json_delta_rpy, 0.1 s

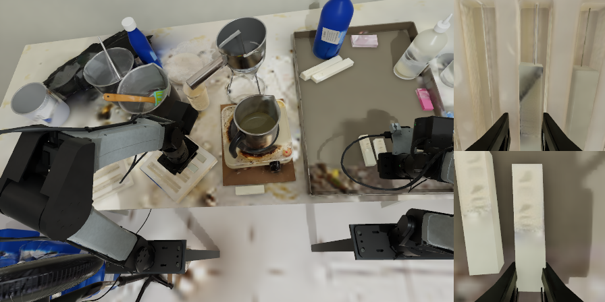R 198 -354 21, 32 -3 -95, -8 -100 0, 22. L 262 221 41, 10 14 -99, 74 -67 -2, 30. Camera -8 8 727, 39 10 -92, -5 -99 -14

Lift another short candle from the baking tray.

{"right": {"position": {"x": 0.4, "y": 0.3, "z": 6.8}, "rotation": {"roll": 0.0, "pitch": 0.1, "yaw": 0.0}, "grip": 0.09}, "left": {"position": {"x": -0.7, "y": -0.7, "z": 5.9}, "rotation": {"roll": -0.3, "pitch": 0.3, "yaw": -0.4}}}
